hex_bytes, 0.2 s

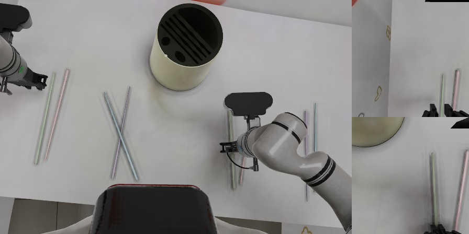R 229 882 47, 0 100 0, 100 0 4, 5. L -261 836 193, 0 100 -1, 100 0 -9, 19. Camera 905, 9 99 14, 100 -9 0

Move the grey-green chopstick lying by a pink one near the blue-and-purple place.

7AB7457487FE801826FFF800800800800800800B18
